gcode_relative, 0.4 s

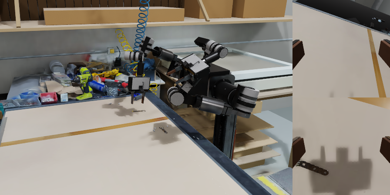R 506 8 111, 14 10 -99, 97 21 16, 73. L 462 442 388, 93 1 -36, 12 -95 30, 74. Camera 1035 1612 757, -32 -88 -34, -94 35 0

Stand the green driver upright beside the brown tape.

T1 G91 G1 X54.2 Y-98.0 Z8.3 A-15.9 B-5.8 C5.7 S74.0
